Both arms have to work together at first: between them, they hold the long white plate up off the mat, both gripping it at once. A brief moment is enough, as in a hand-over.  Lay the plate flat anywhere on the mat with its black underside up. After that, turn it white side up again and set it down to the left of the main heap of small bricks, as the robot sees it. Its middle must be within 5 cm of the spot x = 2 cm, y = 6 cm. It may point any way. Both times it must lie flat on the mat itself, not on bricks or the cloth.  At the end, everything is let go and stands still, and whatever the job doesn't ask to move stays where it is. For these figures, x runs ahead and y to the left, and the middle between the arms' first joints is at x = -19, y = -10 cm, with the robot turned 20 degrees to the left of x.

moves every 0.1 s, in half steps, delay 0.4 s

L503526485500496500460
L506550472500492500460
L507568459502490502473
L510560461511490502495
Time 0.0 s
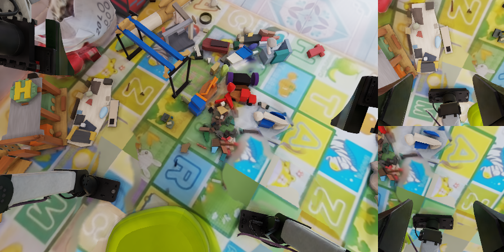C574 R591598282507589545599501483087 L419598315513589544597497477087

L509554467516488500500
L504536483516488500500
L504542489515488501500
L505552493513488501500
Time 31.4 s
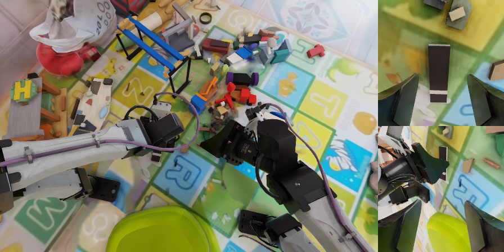C574 R515636275437561547564576487062 L473669285507593535598500482071

L478520493495504505500
L478520493493504506500
L477520491493504506493
L477518491493504506493
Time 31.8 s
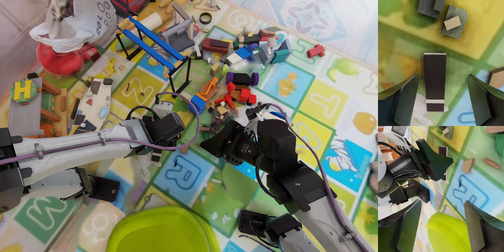C574 R515636275437561547564576487062 L475671286509593537598498482071

L481516490495504505486
L490508492497504503486
L497504495498502500486
L497502497498500500486
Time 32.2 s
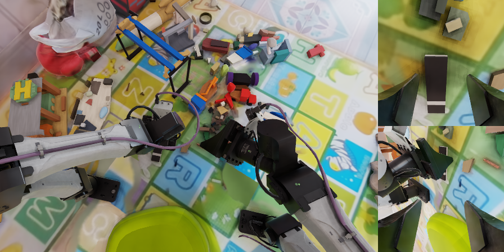C574 R515636275437561547564576487062 L474672287508593536598499481067

L495502497498500500486
L495502497498500502486
L495502497498498502486
L495502497498498502486
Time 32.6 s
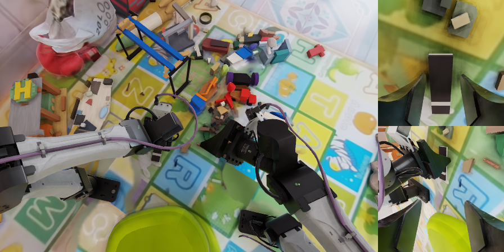C574 R515636275437561547564576487062 L473674286508593535598500480047

L493502497498498502486
L496502499498498502493
L496502499500498500493
R498496500502500508518 L498470498500498500493
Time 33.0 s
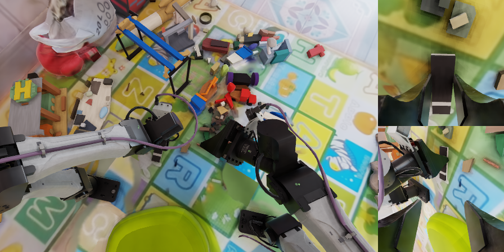C574 R515636275437562547564576487062 L473674286508593535598499479030

R496492499503500514518 L498440498
R491488498504500518511 L498416498
R484484493507496523500 L505394503
R477484491508496527500 L513398505501498477490
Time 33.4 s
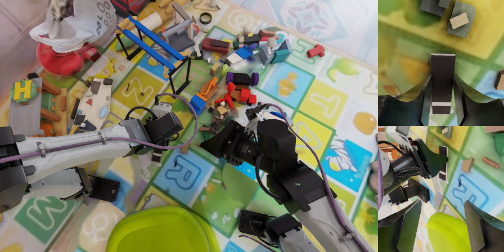C574 R515636275437562547564576487065 L473674286508593535598499479030

R475482491509496529500 L509414502497498462490
R474480494509494529500 L506428499493500452490
R472478494511494528500 L509438494492502446490
R470478494511494528500 L516442490491506443490
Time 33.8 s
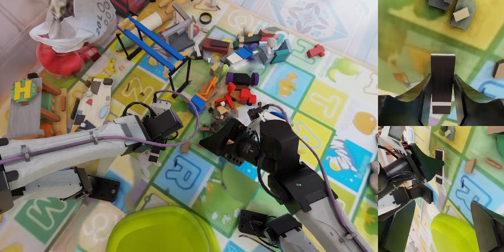C574 R515635275435559548560579485080 L472666285506594533598501479030

R470480494511494530500 L528440496494508438490
R468478493513494530500 L535432502498510435490
R468478495513494530500 L542428505499510433490
R468480493513494530500 L543424507501510430490
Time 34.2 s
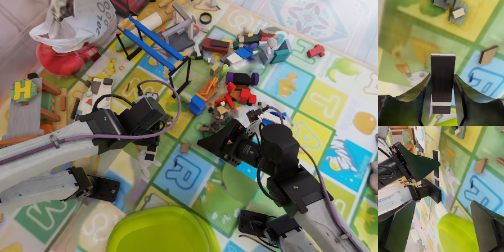C574 R513634275430552550552584485080 L469658285522593530597482485030

R465480491513492530500 L543422509503510430490
R465486491511492528500 L543420511503512430490
R465486491511492528500 L544416513504512429490
R467486491511492528500 L544414515504512427490
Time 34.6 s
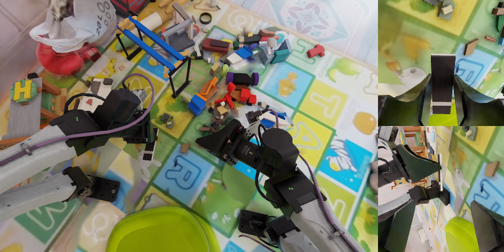C574 R511633276426543552542590486080 L469653285544586525590457490030

R469484489511492528500 L545410517506510427490
R469482489512492528500 L547408518506510427490
R468480487513492530500 L549404518507508424490
R468480487513492530500 L551406519507508424490
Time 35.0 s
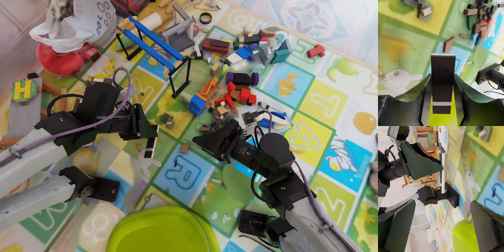C574 R507632277423534554532594488080 L471648287565573522575434495030

R472480486512492528500 L550410520506508427490
R478478486514494524500 L540418515510508442490
R482476486515494521500 L538420514513506448490
R484480485513494520500 L536422512514506452490
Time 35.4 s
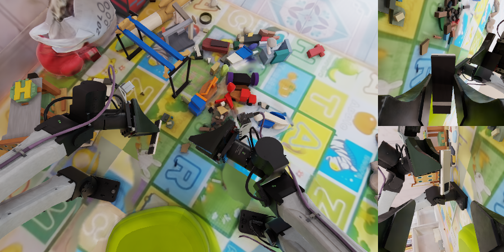C574 R504633277419525554523597489080 L475643289583552520554416499030

R484486483512494518500 L535432509512506454490
R486488483510496516500 L530436506512506460490
R488488482510496516500 L529434502513506458490
R488488482510496516500 L531434499515506456490
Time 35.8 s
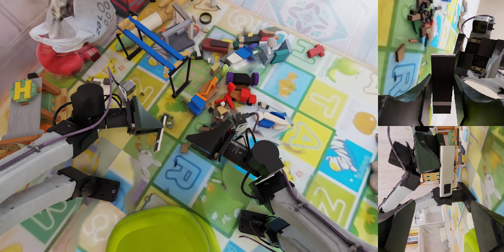C574 R501632278417516554514599492080 L479639291592533520533406503030

R490490484510496516500 L530440495514506454490
R492490481509496514500 L525436494515506458490
R494488483509498512500 L520428496521506467490
R496488480509498510500 L513426495525506474490
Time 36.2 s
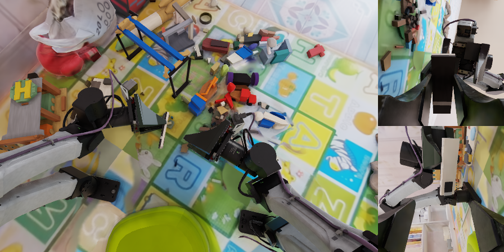C574 R500631278416511553508599493080 L482638293595521521520402507030

R498492482508498506500 L509438494522504481490
R500498482505498505500 L508450492517506484490
R500500484 L508456492515506486490
R499500486 L506462492514506489490
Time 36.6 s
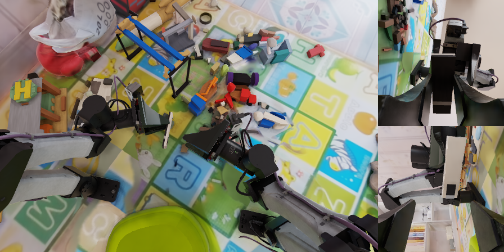C574 R498631278415506553504600495080 L485638293597509521508401509030

R498496492 L506468492512504491490
R500494498 L503474495511502493490
R500496500 L503480497507502494490
L500486500505500497490
